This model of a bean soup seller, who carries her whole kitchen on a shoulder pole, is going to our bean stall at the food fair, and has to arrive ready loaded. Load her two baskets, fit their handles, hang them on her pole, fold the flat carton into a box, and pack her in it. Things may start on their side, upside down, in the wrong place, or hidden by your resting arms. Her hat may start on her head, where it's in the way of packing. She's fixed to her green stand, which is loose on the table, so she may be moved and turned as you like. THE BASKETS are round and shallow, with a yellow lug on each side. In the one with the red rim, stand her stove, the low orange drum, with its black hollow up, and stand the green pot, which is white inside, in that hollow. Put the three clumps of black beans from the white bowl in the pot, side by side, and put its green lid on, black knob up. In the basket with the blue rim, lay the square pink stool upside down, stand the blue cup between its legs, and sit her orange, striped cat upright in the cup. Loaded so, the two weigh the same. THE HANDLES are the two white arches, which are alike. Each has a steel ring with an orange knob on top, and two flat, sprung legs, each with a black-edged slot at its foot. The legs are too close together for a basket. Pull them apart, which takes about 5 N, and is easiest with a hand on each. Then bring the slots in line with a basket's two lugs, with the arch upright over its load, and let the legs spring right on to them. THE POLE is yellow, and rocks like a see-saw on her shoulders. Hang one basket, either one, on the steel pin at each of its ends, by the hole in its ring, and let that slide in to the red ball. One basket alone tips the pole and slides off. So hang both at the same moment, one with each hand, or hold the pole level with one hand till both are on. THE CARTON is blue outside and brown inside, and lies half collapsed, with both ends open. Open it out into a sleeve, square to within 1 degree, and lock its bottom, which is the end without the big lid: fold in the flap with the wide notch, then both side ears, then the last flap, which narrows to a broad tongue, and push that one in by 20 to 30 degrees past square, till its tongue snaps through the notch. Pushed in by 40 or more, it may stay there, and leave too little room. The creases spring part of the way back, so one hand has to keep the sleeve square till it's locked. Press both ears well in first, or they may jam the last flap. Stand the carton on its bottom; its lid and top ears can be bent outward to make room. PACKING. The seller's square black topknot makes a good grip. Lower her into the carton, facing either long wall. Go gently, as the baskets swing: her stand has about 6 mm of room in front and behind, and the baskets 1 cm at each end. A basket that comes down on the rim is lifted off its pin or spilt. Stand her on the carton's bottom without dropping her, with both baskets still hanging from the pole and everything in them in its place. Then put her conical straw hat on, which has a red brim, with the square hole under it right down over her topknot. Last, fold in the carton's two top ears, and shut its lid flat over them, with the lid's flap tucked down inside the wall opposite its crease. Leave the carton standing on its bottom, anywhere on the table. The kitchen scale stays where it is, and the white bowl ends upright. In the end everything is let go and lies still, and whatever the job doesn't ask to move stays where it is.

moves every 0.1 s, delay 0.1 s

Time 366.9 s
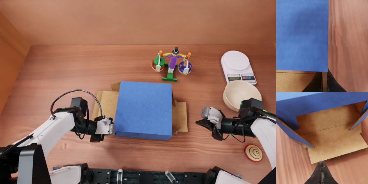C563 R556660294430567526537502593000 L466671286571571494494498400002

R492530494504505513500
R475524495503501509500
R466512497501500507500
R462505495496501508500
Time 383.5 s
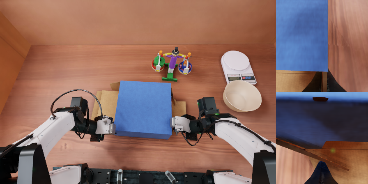C563 R534678292439579506508498600000 L466671287570571495494499400002

R484496503496503502500
R502492503495503503500
R514488504497502503500
R519486506500500503500
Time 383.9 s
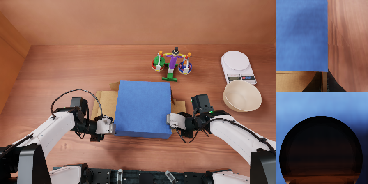C563 R532677294440580505511502599000 L466671287570571495494499400002

R521489505503504507500
R522492505505509511500
R522494501505513514500
R520498494503515515500
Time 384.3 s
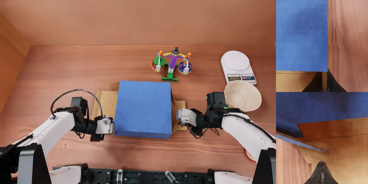C563 R542673297438577513521501598000 L466671287570571495494499400002

R519499493503516516500
R518499494503516516500
R520506491504516516500
R523512488505516516500
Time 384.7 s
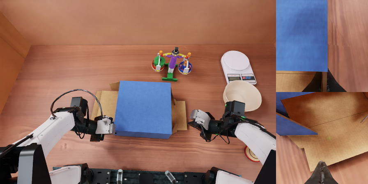C563 R552673296434570528539501592000 L466671287570571495493499400002

R518520484505513515500
R511524484505510513500
R497522487504504510500
R487518490502500508500
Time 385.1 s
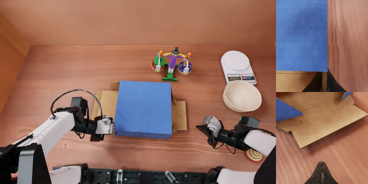C563 R563680294435560546557499582000 L466671287570571495493499400002

R483513491500499507500
R483511491498499507500
R484509490497499507500
R483508490497499507500
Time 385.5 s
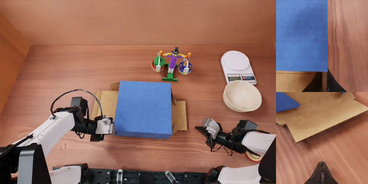C563 R563684294435558549558496581000 L466671287570571495493499400002

R484505490497499506500
R484503490496499506500
R486502490496499506500
R486502490496499506500
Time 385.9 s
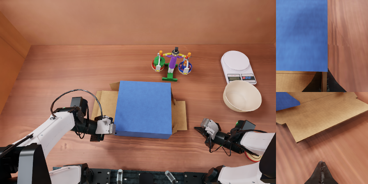C563 R562685294434558549558497582000 L466671287570571495493499400002

R487502490497500506500
R487502491497500506500
R487502490497499506500
R487502490497499505500
R487502491497499505500
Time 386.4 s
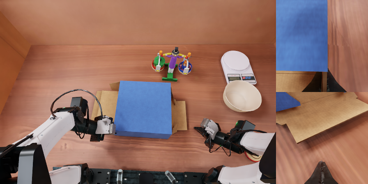C563 R562685294434557549558497581000 L466671287570571495493499400002

R487502491497499505500
R487502491497499505500
R488502490497499505500
R487502490497499505500
R490502492497499504500
R491502493497499504500
R491502493497499504500
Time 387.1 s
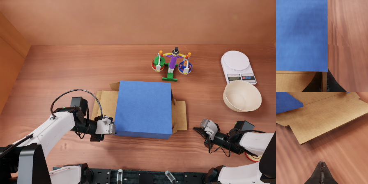C563 R561685293433557548558498582000 L466671287571571495493499400002

R492502494498500504500
R492502494498500504500
R492502493497499504500
R492502493497499504500
R492502494498499503500
R493502494498499503500
R493502494498499503500
R493502494498499503500
R493502494498499503500
R493502494498499503500
R493502494498499503500
R493502494498499503500
R493502494498499503500
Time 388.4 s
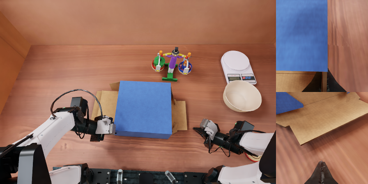C563 R561685293433556549558499582000 L466671287571571495493499400002

R494502495
R495502495
R496502496
R497502497
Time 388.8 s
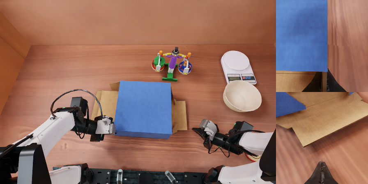C563 R560685293432555548558500582000 L466671287571571495493499400002

R498502497
R498502497
R499502498
R498502497
R493502500
R487502502499499500500
R484502502
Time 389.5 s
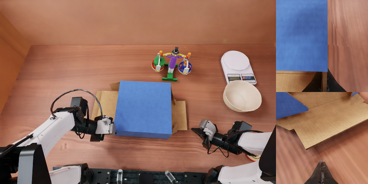C563 R559685293431554548557500582000 L466671287571571495493499400002

R485502502496500500500
R488495501495501499500
R490488502495502498500
R490481502497503499500
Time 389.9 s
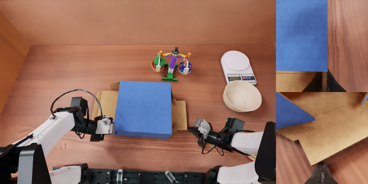C563 R553685294429554545554500584000 L466671287571571495493499400002

R489477502498503500500
R485477500498503501500
R483478500498502501500
R480480499497503502500
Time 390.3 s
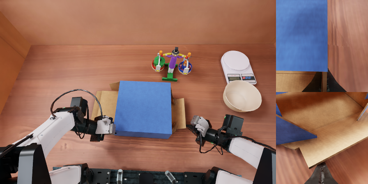C563 R549678295431556546554498584000 L466671286571571495493499400002

R474479498498501505500
R474482496497500508500
R481488497497501507500
R486492498497501505500
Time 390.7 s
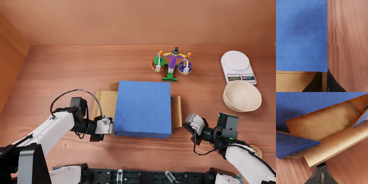C563 R543673296432557546555499584000 L466671286570571495494499400002

R488492499499501503500
R489492500
R490491500
R492493500
